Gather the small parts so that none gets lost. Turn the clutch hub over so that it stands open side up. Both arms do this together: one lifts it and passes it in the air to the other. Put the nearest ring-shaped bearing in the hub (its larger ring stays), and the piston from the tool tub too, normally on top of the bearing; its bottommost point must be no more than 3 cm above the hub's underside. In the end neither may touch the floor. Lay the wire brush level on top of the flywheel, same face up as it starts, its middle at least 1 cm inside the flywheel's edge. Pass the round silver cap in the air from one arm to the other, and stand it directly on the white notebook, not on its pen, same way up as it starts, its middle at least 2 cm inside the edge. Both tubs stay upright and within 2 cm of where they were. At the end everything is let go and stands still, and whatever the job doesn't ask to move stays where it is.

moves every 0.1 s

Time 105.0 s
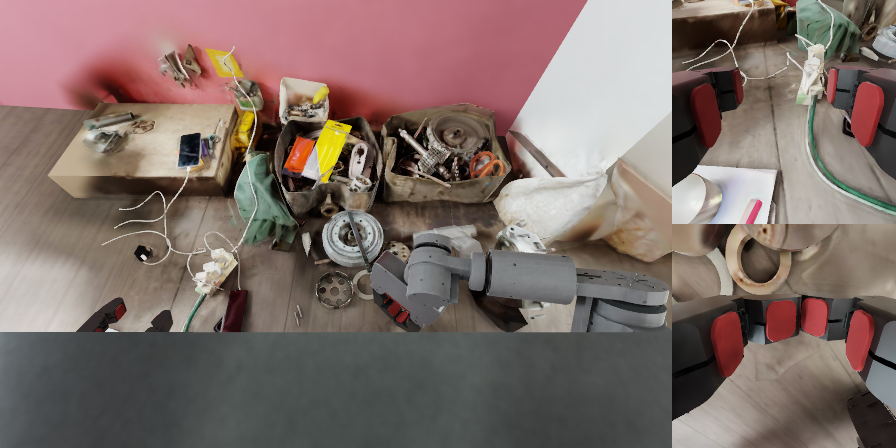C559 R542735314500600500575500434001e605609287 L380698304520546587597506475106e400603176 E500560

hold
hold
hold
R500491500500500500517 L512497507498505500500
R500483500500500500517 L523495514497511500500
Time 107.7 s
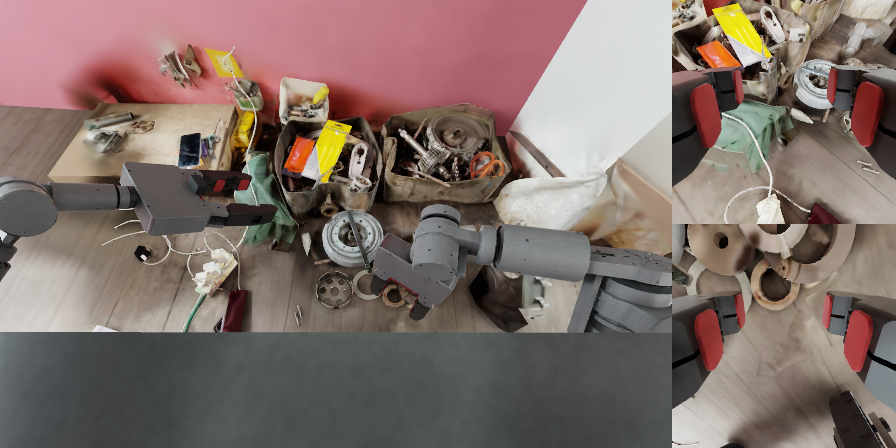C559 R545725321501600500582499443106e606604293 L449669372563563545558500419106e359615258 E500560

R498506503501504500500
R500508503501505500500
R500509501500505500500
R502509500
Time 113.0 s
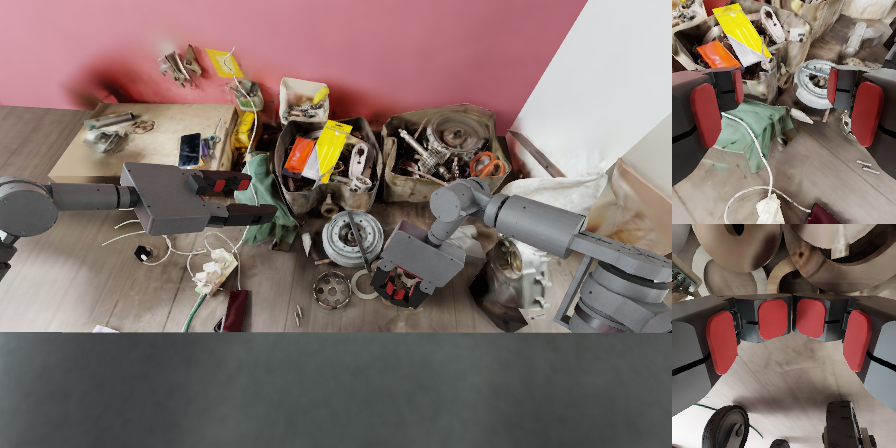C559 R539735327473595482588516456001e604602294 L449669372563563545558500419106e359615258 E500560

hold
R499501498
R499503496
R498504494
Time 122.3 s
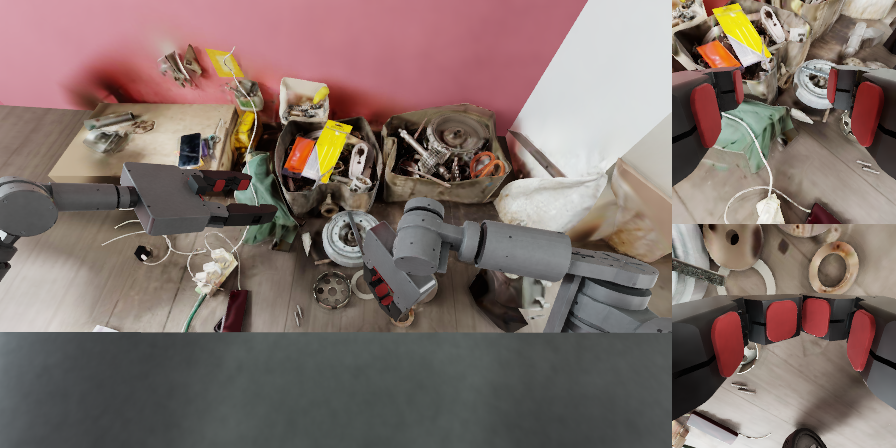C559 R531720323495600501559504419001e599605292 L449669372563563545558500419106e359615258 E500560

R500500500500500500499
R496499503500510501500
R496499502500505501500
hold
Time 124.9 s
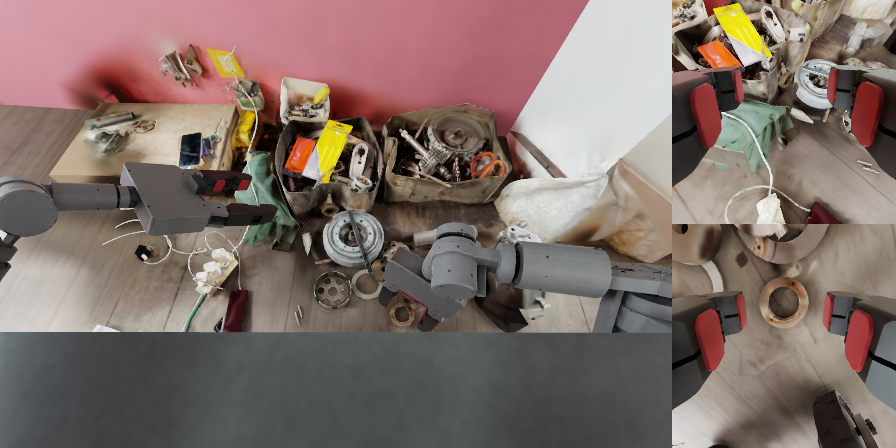C559 R551728315500600500582500443106e614607289 L449669372563563545558500419106e359615258 E500560

R501503501
R501503501
R501503501
R501503502
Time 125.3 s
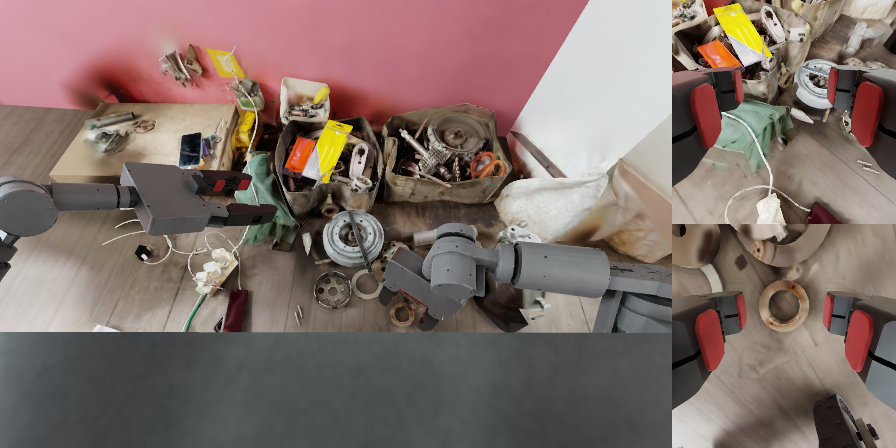C559 R551729315500600500582500443106e614607288 L449669372563563545558500419106e359615258 E500560

R500503501
R500503500
R500503500
R500504500
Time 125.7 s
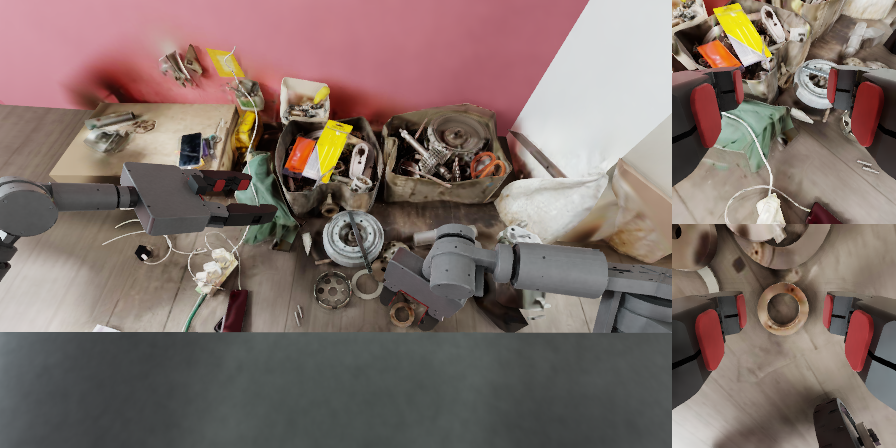C559 R552730316500600500582500442106e614607288 L449669372563563545558500419106e359615258 E500560

R500504500
R500502500
R500502500
R500503500
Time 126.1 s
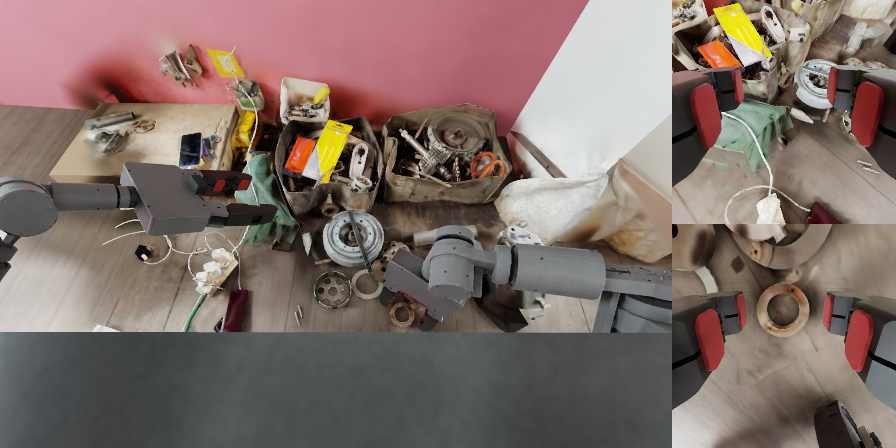C559 R552732316500600500582500442106e613608288 L449669372563563545558500419106e359615258 E500560

R500503500
R499503500
R500503500
R500503500
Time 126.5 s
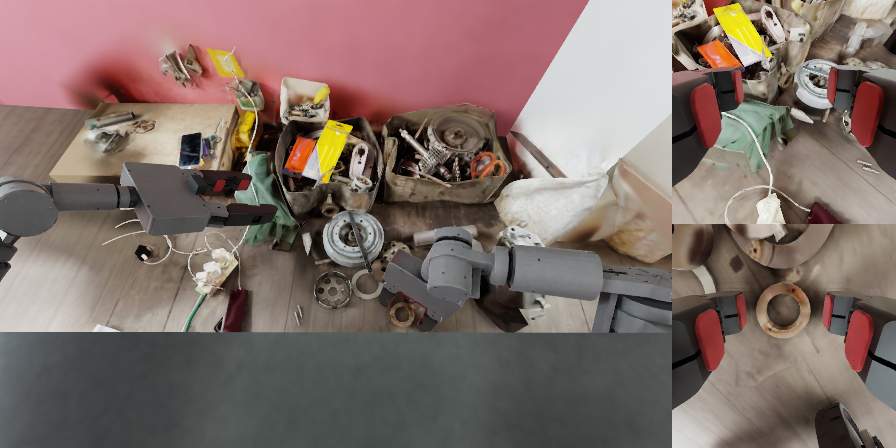C559 R551733316500600500582500442106e613608288 L449669372563563545558500419106e359615258 E500560

R500503500
R500503500
R500502500
R500502499
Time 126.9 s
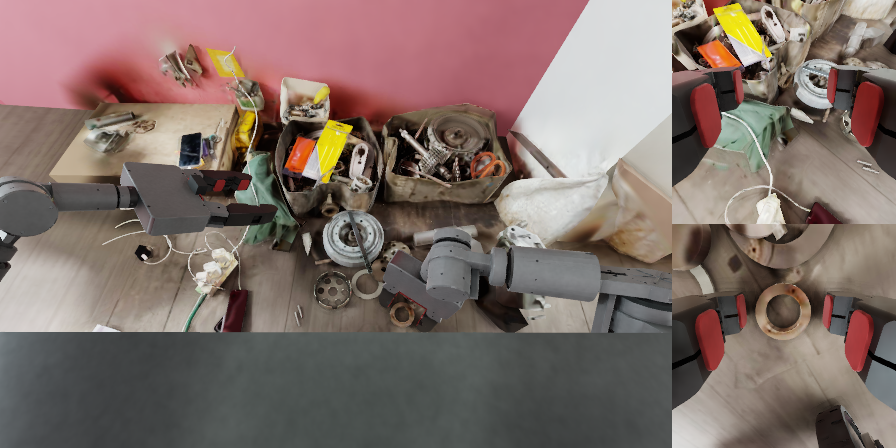C559 R552734316500600500582500442106e613608287 L449669372563563545558500419106e359615258 E500560

R500502500
R500502500
R500502500
R500503500
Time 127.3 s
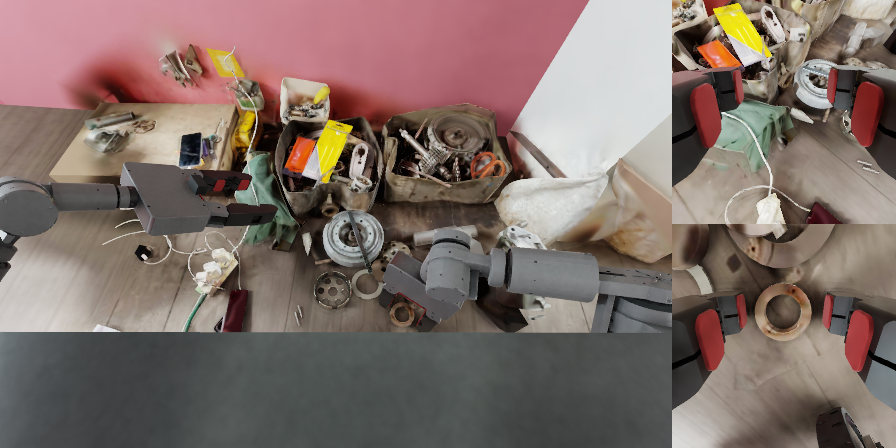C559 R551735316500600500582500442106e612608287 L449669372563563545558500419106e359615258 E500560

R500500500
R500500500
hold
R500499500
R500498500
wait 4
R500501500500500500485
R500501499500500500485
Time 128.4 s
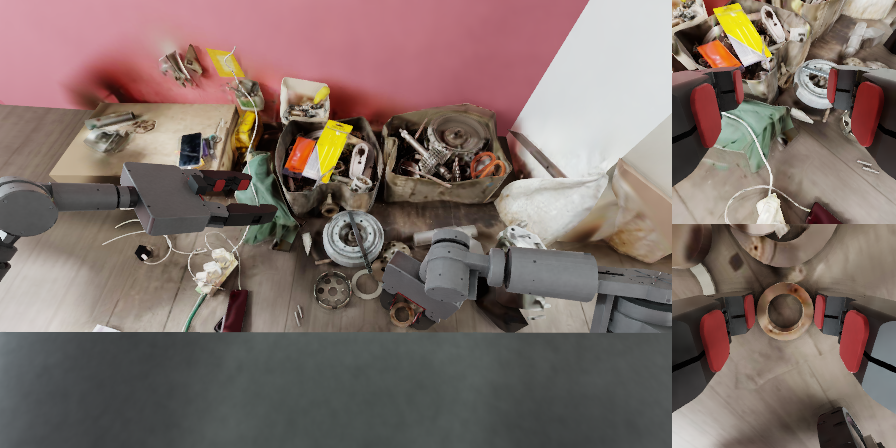C559 R551735316500600500582500443088e612608287 L449669372563563545558500419106e359615258 E500560

R501501500500500500473
R500502500500500500472
R499502500500500500460
R500502500500500500460
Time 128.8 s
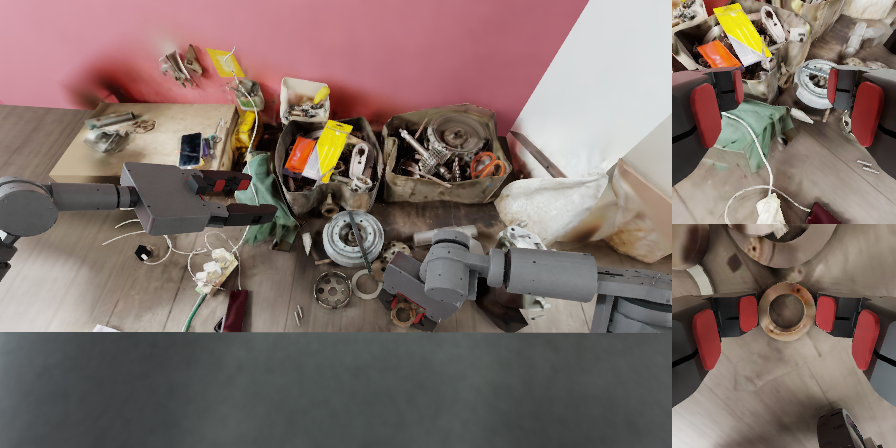C559 R551736316500600500582500443050e612608287 L449669372563563545558500419106e359615258 E500560

R500502500500500500460
R500502500500500500460
R500502500500500500461
R501502499500500500463
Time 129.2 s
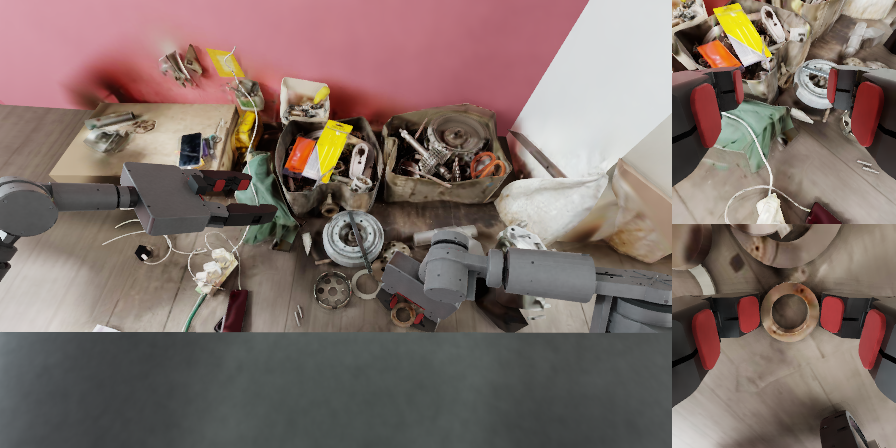C559 R551736316499600500582501443045e612609287 L449669372563563545558500419106e359615258 E500560

R501501499500500500464
R500500500500500500464
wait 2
R501501499
R501502499
hold
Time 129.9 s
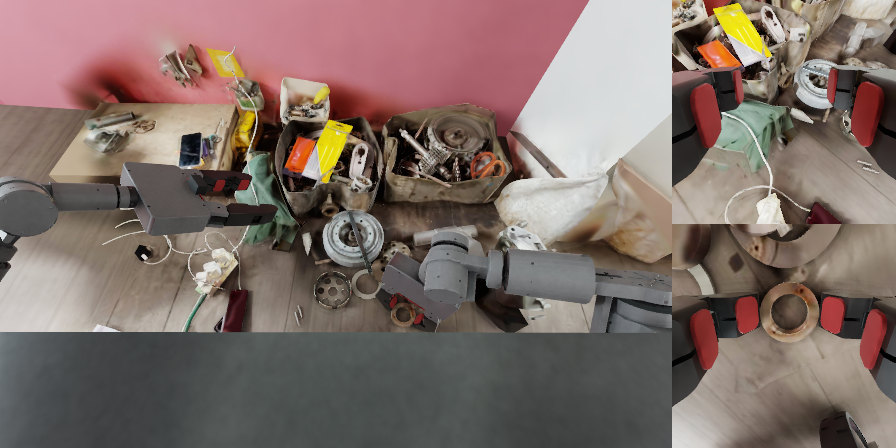C559 R551737316499600501582501443043e612609287 L449669372563563545558500419106e359615258 E500560

R500502499500500500467
R500502500500500500468
R500501500500500500469
R499501499500500500471
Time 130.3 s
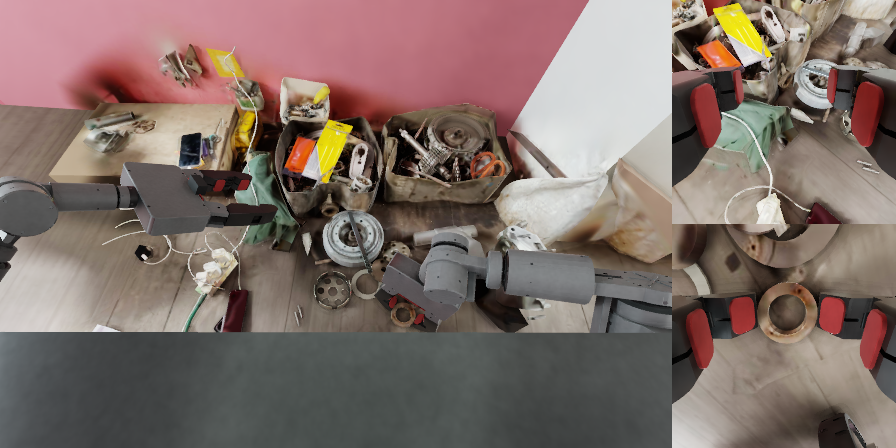C559 R551737316500600500582500443037e612609287 L449669372563563545558500419106e359615258 E500560

R500501500500500500472
R500500500500500500472
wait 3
R500498500
R500496500
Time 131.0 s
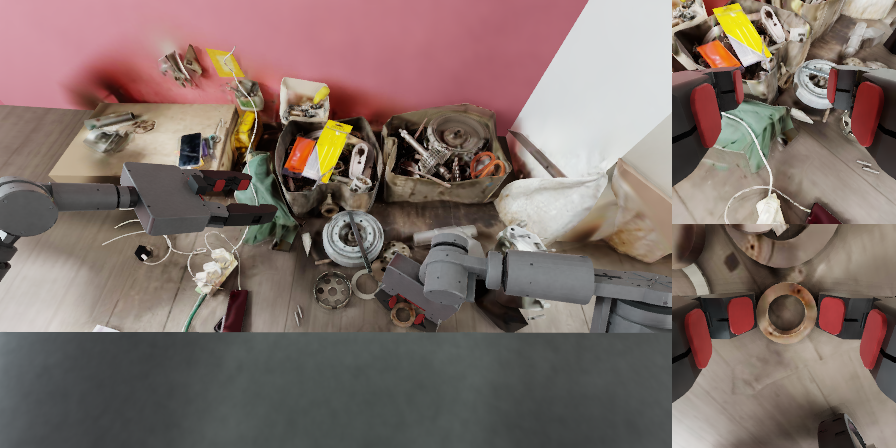C559 R551738316500600500582500443036e612609287 L449669372563563545558500419106e359615258 E500560

R501496500
R500496500500500500471
R500495500500500500470
R500494500500500500469
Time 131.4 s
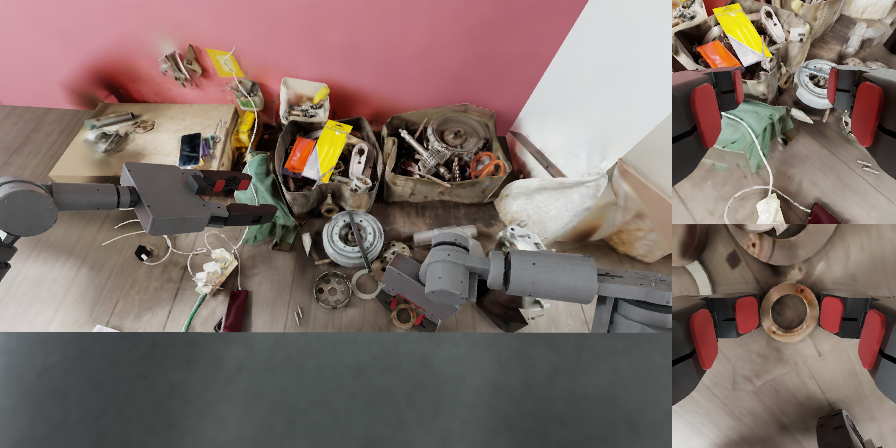C559 R551736315500600500582500443044e612609287 L449669372563563545558500419106e359615258 E500560

R500493500500500500466
R500492500500500500464
R500495500500500500463
R500499500500500500463
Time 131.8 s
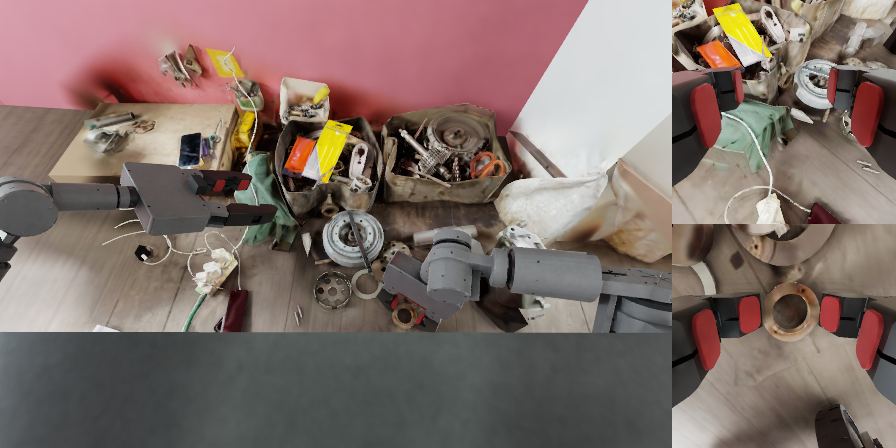C559 R551734315500600500583500444046e613608287 L449669372563563545558500419106e359615258 E500560

R501500500
hold
hold
R500500500500500500468
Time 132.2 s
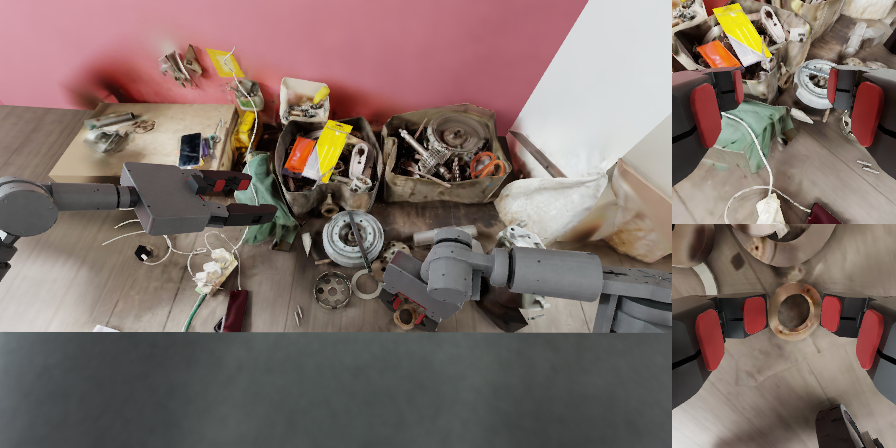C559 R551733316499600500582501443040e613608287 L449669372563563545558500419106e359615258 E500560

R500500500500500499468
R500500500500500500471
R502500500
R500498500
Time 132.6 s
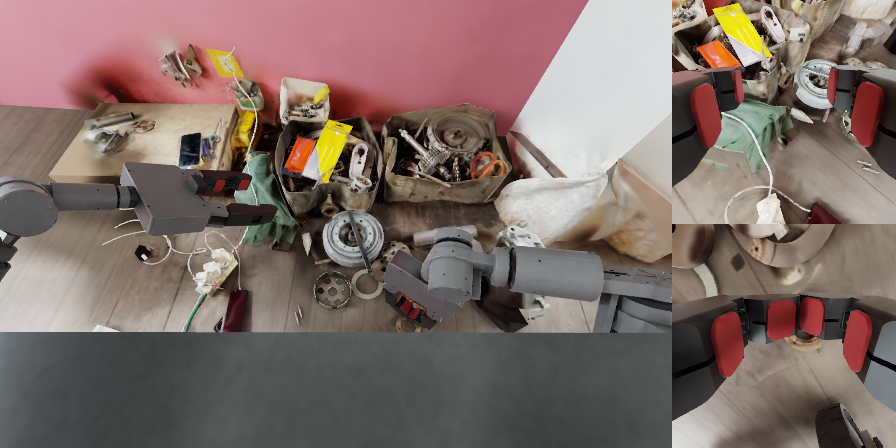C559 R551733315500600500582500443002e613608287 L449669372563563545558500419106e359615258 E500560

hold
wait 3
B495500500
B490500500
B485500500
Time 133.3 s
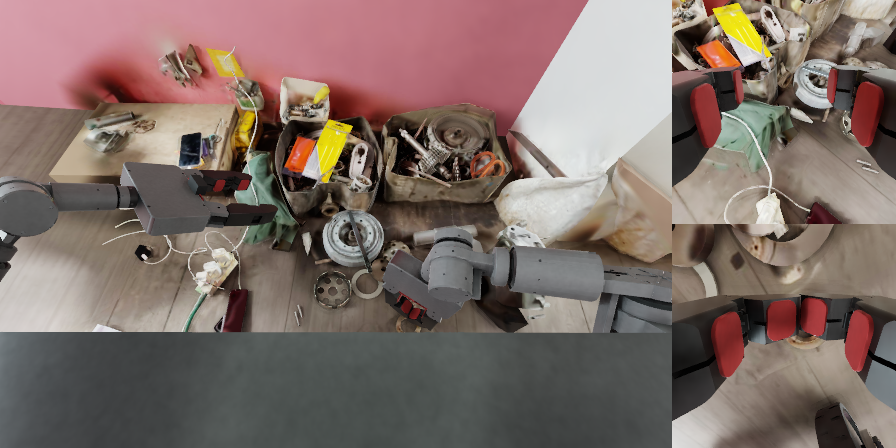C559 R551733315500600500582500443002e613608287 L449669371563563545558500419106e359615257 E500560

B481500500
B480499500
B479498500
B479497500
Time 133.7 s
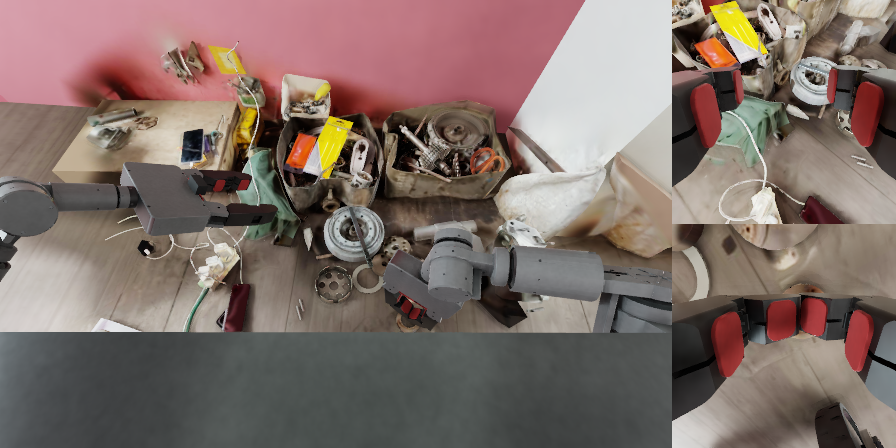C559 R551733319500600500582500443002e614608291 L450669376563563545558500419106e359615263 E500560

B479497500
B478497500
B478496500
B478496500
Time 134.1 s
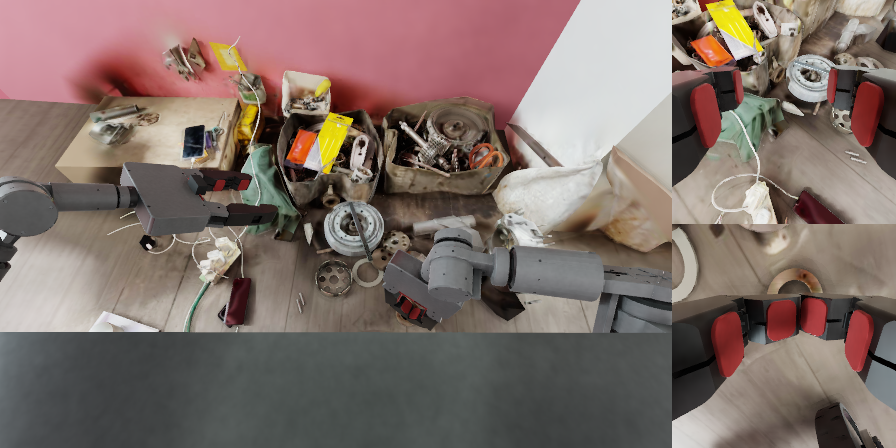C559 R548733315500600500582500443002e610608287 L446670371563563545559500419106e356616257 E500560

B478496500
B479496500
B479497500
B479497500
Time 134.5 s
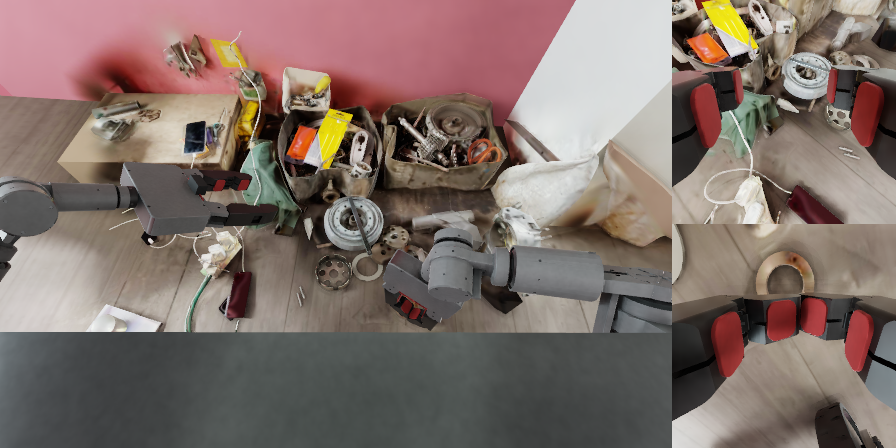C560 R547736312500600500582500443002e609611284 L446672369563563545558500418106e355619256 E500560

B479497500
B478497500
B478496500
B478496500
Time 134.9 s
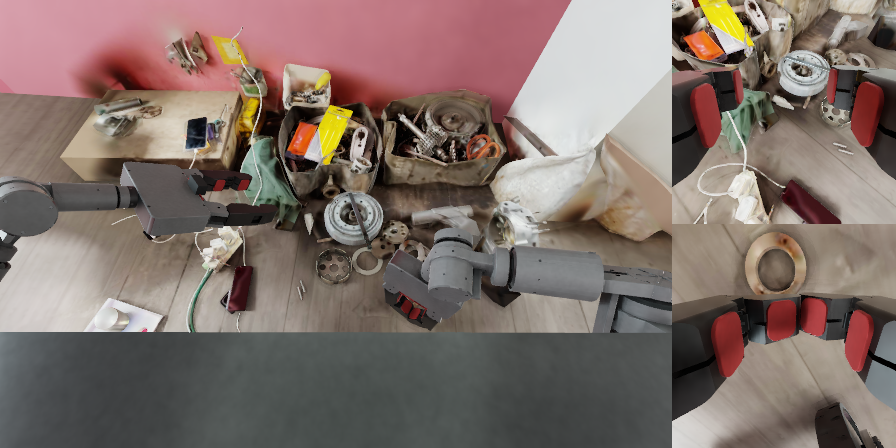C560 R550734312500600500582500443002e612609284 L448670368563563545559500419106e358616254 E500560

B478496500
B479497500
B479497500
B484497500
